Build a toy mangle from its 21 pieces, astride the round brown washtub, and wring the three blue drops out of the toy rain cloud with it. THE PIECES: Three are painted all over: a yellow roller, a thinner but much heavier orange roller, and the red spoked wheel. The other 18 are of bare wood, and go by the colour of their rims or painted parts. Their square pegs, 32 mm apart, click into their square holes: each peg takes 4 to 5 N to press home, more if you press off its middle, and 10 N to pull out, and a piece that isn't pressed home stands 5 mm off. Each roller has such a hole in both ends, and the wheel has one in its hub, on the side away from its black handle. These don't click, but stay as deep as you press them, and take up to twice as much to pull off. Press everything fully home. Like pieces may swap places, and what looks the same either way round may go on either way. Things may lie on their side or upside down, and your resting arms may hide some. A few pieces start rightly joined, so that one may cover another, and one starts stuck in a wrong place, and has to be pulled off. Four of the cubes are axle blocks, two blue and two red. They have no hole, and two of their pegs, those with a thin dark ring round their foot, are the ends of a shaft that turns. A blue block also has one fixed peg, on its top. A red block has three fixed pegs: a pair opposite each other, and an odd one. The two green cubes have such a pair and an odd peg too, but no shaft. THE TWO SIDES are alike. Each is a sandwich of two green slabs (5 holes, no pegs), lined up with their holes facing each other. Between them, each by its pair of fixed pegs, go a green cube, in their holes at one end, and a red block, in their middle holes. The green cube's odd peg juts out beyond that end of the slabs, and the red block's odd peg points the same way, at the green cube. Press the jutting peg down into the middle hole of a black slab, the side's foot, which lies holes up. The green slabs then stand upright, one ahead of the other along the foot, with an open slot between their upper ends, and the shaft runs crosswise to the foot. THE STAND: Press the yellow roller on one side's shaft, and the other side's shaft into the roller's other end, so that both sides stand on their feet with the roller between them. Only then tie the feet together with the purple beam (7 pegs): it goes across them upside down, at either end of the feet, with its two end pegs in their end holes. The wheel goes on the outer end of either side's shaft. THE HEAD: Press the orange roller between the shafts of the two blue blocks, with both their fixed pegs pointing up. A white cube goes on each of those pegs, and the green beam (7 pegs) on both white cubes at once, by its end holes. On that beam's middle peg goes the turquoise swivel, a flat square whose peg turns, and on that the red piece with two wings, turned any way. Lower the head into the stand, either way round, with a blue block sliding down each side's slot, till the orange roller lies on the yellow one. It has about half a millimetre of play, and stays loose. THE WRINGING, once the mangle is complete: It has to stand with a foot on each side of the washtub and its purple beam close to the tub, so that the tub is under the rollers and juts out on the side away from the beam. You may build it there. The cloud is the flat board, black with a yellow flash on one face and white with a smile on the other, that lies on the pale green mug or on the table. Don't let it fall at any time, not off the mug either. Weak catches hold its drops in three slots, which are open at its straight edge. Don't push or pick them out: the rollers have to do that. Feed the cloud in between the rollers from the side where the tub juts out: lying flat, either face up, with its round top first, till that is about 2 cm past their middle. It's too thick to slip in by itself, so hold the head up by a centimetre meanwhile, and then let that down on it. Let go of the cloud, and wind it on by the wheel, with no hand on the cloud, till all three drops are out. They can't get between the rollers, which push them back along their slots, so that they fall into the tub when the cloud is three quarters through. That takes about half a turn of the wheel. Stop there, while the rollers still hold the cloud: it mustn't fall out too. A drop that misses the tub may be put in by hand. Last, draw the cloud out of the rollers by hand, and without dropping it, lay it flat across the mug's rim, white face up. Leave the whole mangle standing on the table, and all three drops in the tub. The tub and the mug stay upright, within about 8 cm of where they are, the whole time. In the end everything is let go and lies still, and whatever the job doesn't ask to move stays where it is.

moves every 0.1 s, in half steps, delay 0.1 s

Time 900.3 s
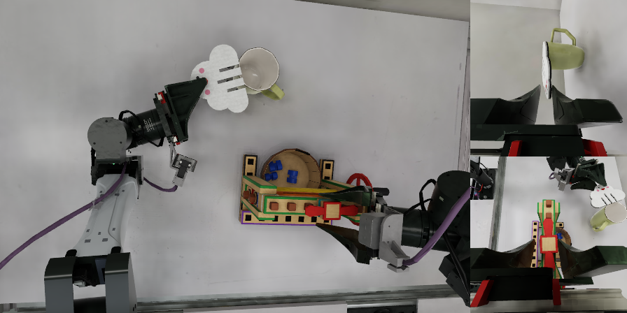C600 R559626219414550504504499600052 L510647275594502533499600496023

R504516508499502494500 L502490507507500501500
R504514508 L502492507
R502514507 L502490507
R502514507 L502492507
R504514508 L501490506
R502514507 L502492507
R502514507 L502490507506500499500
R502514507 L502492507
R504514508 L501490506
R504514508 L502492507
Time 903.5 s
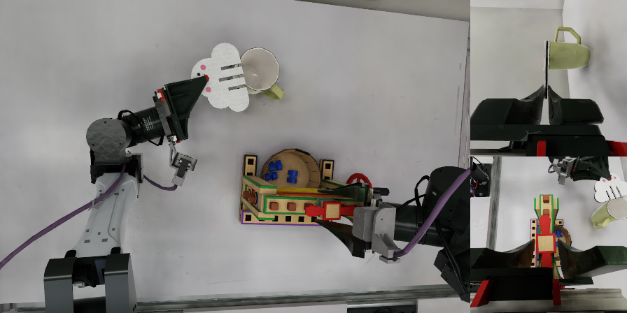C600 R560628220415553504505500600052 L510644276595500533500600501005

L500510500497500500495
R500496500 L500510500497500500495
R500496500 L502510501
R500496500 L502510501
R499496502 L500510500
R499496502 L500510500
R499496502 L500510500
R499496502 L500510500
R499496502 L500510500
R500496500 L500510500
L500510500
L500510500
L500510500
L500510500
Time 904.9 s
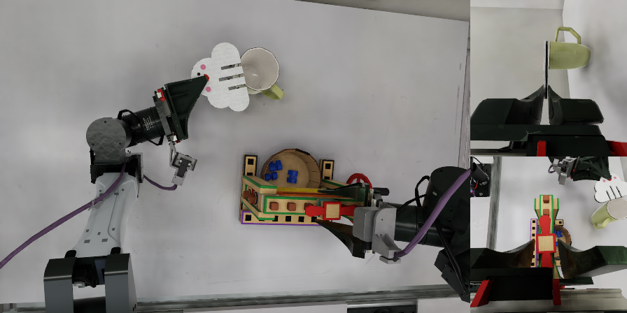C600 R560628220415553504505500600052 L510644276595500533500600500005

L500508500
L501506498
L500506500
L500506500
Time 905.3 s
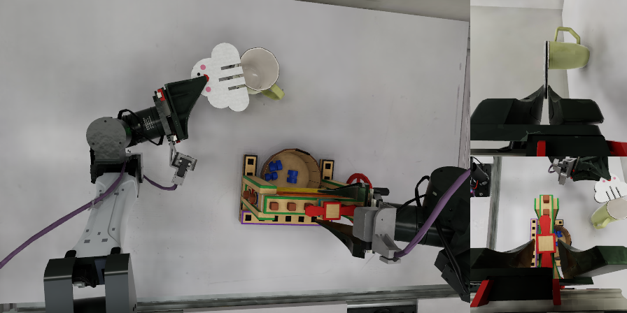C600 R560628220415553504505500600052 L510645276595501533500600499006

L501506498
L500506500
L501506498
L500506500
L501506498
L500506500
L500506500
R503498503500502500500 L501502498
R508498506 L501498498
R506498505 L507490501
R506498505 L512480502
R503500503500502500468 L523472506
R503500503500502500468 L535466511
R503500503500502500478 L547464515
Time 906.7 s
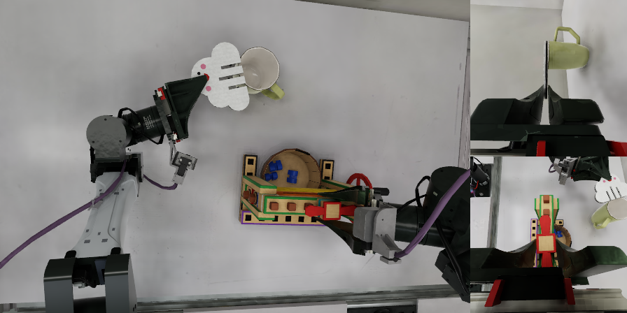C600 R560628220415553504505500600037 L510645276595501533500600498006

R503500503499502502489 L556462517
R503500503499502502489 L543464514507498501495
R503500503499502502489 L534470515507496501495
L530476514507494501495
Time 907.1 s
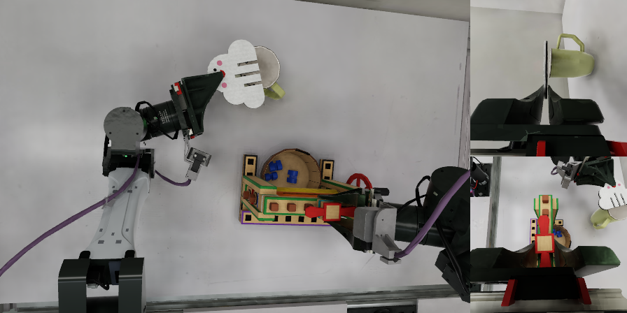C600 R560628220415553504505500600031 L518643278595501530500600497006

L524480517507494501495
L523482513507494501495
L518488512507496501495
L520496511504496501495
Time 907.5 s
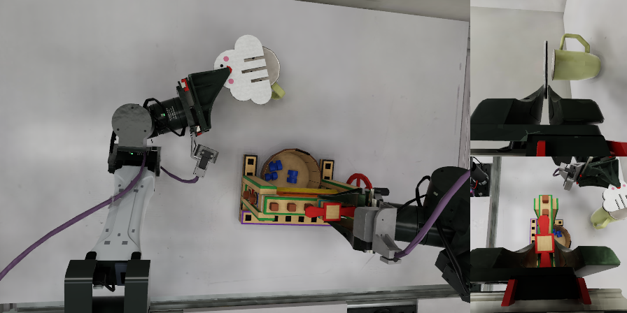C600 R560628220415553505505500600031 L520641279595501531500600498006

L521500512
L520504511
L516512508
L515516507
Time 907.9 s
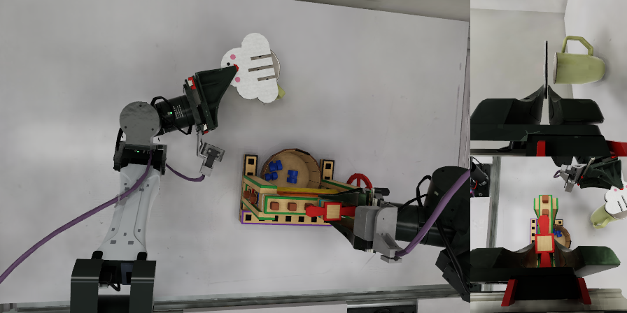C600 R560628220415553505506500600031 L523641280595501531499600499006

L509512508
L509508508
L508502506506496499495
L508500506506496499495
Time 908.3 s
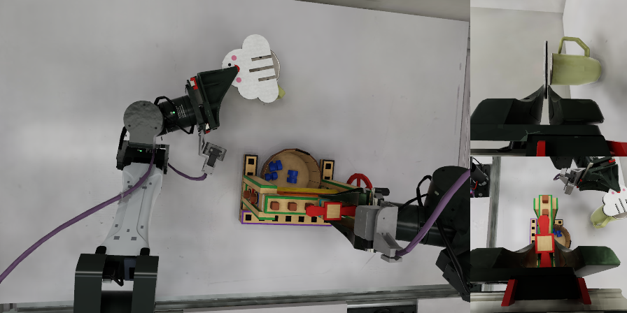C600 R560628220415553505506500600031 L524643280595501531499600497006

L507498504506496499495
L507496504506498499495
L507494504507498501495
L507494504507498501495
